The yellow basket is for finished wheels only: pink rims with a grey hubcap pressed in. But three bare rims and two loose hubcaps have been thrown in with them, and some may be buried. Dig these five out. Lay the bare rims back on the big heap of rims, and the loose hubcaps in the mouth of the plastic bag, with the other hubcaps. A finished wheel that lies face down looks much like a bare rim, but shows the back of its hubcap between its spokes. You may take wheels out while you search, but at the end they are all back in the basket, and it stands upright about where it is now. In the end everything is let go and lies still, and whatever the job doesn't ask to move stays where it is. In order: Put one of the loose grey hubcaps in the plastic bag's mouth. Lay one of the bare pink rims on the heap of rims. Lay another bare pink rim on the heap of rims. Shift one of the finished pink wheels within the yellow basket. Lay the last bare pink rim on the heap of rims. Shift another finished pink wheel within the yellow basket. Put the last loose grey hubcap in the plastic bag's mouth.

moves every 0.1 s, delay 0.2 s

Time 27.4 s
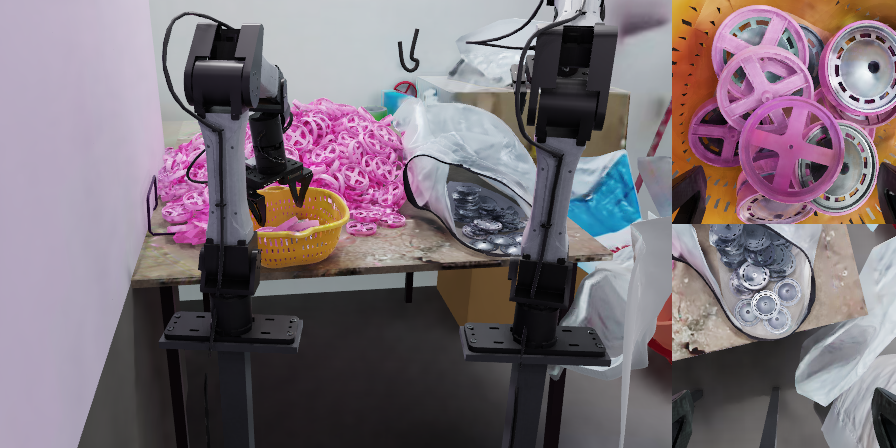C522 R595565533509590543599495490098 L476618549507599511571487570090

L504514499500498500500
L502514499
L501514499
L500514499500497501500
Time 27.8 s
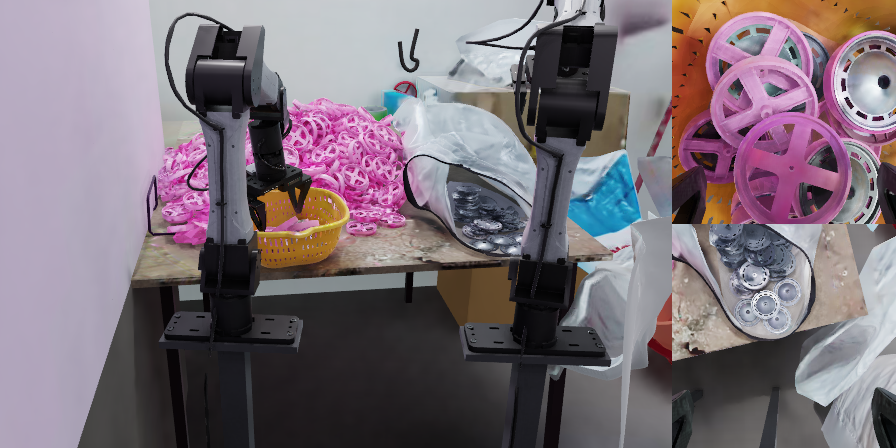C522 R595565533509590543599495490098 L476621550507599512570486571090

L500512498499497501500
L502508498499499500500
L504506497499500498500
L504505497
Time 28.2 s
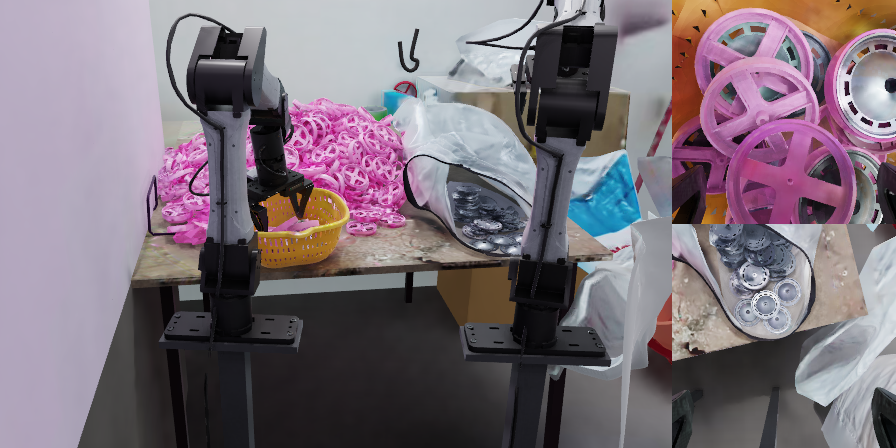C522 R595565533509590543599495490098 L476623550508599512570486570090

L504504497
L503505496
L502505496
L501505496
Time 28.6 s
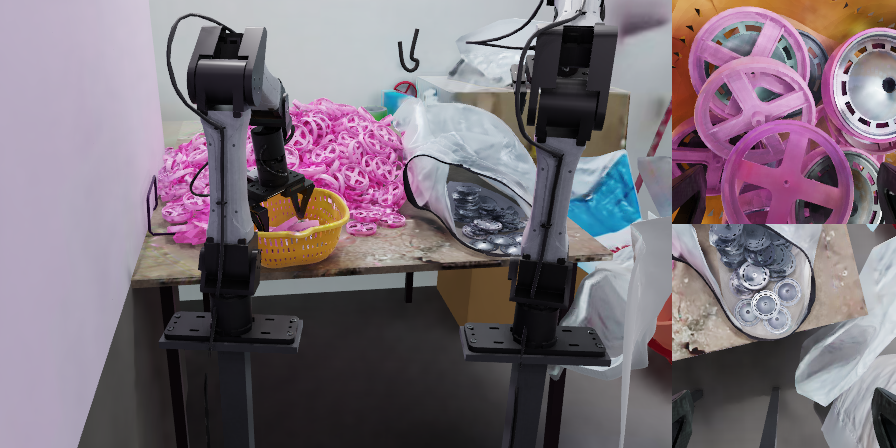C522 R595565533509590543599495490098 L477623551508599512570486570090

L501505496
L501505496
L501504497
L501503497
L501503497
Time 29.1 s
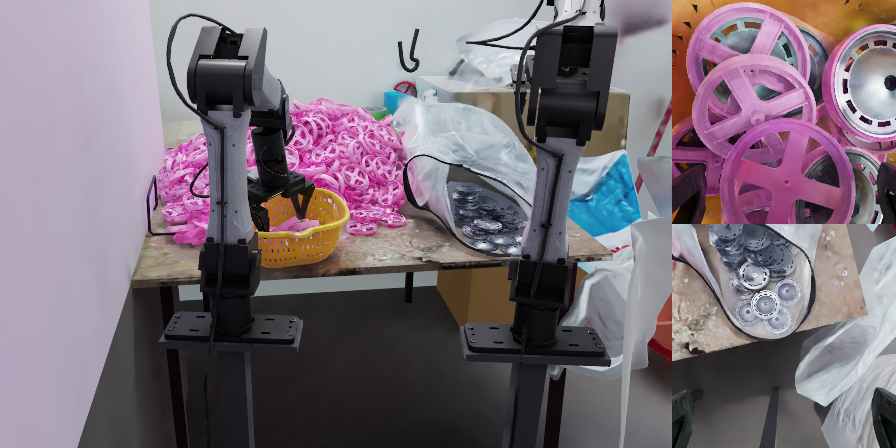C522 R595565533509590543599495490098 L477624550508599512570486570090

L501503497
L501503497
L501503497
L500503497
L500502499
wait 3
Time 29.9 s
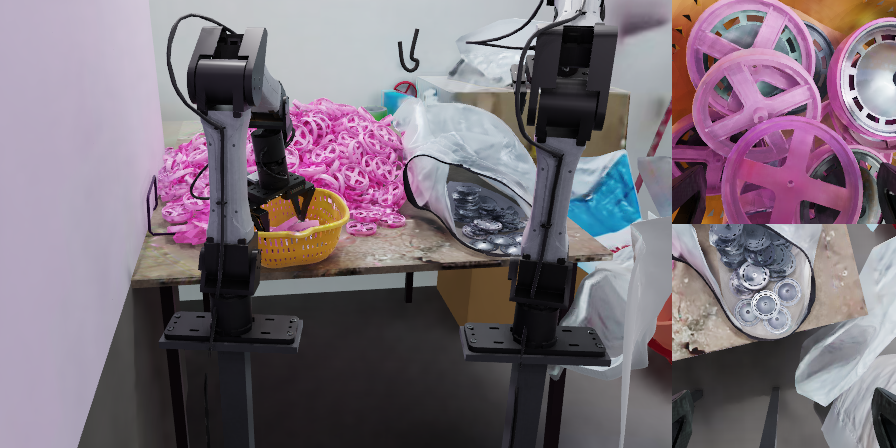C522 R595565533509590543599495490098 L477625550509599511570486570090

L500500500500500500468
L500500500500500500468
L500500500500500500482
L500500500500500500494
L500500500500500500494
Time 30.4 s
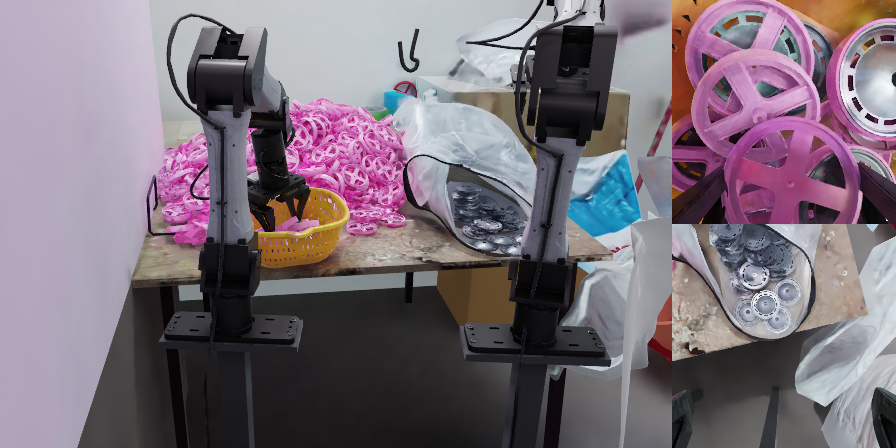C522 R595565533509590543599495490098 L477624550509599511570486570065

L500500500500500500494
L499492499500500500504
L498483498
L494459501503499499500
L491435506506497499500
L493431507505497501500
L495440502501497504500
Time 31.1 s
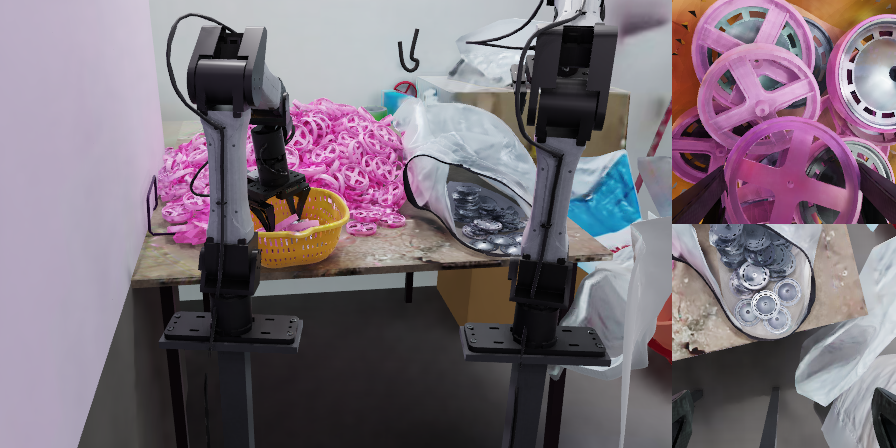C522 R595565533509590543599495490098 L477621550509599511570486570065

L498469492496499503500
L498491486494500502500
L500504486494501501500
L501506489496502500500
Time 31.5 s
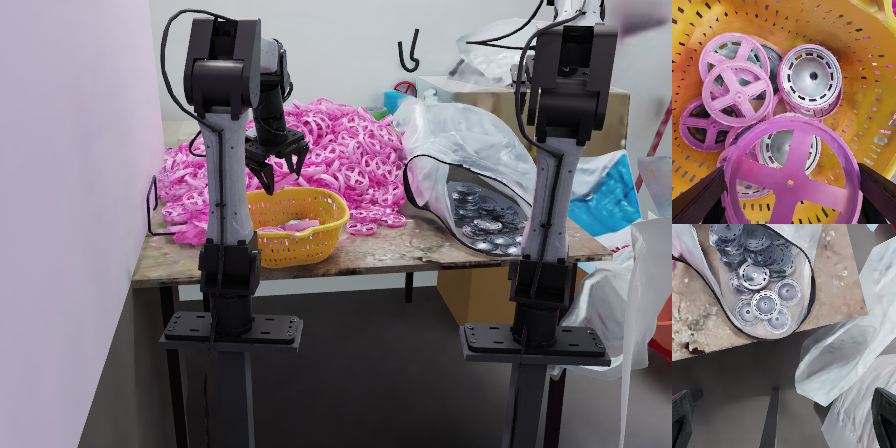C522 R595565533509590543599495490098 L477604554509598517568481571065

L502506492497502500500
L501503495
L500500497
L500500497
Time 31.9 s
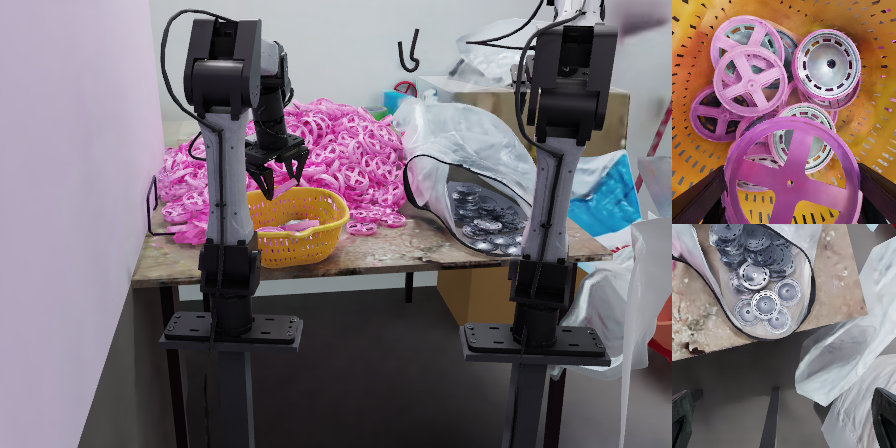C522 R595565533509590543599495490098 L477606551509599513569485571065

L500500497
L500500497
L500500497
L500500497
L500499498
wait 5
L496498508502502503506
L493497517505503506500
L488495531510505511500
L484492543514506515500
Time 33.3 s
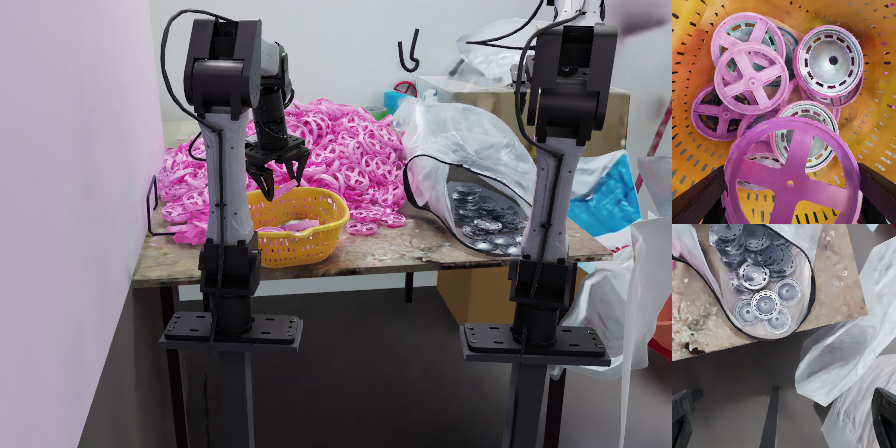C522 R595565533509590543599495490098 L477606551508599512570485570065

L481489552518507518500
L479488557519507519500
L482489545516505515500
L482488546517505516500
